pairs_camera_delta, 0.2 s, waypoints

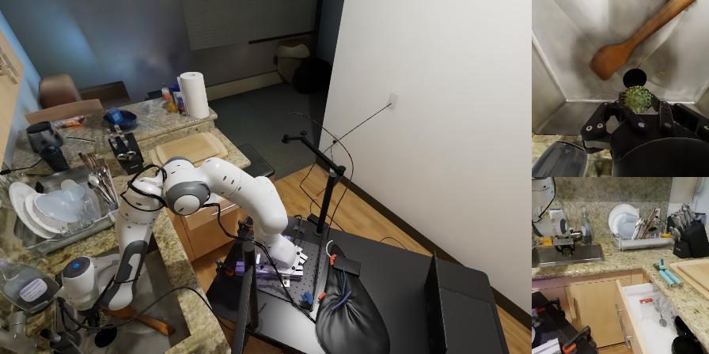R -635 541 931, -22 80 56, 53 57 -62, 64. Camera 1134, 0 -74 -67

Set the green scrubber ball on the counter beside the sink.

position x=+19 y=-82 z=-17 rotation rx=+0.2 ry=+0.4 rz=-1.8 grip=-40
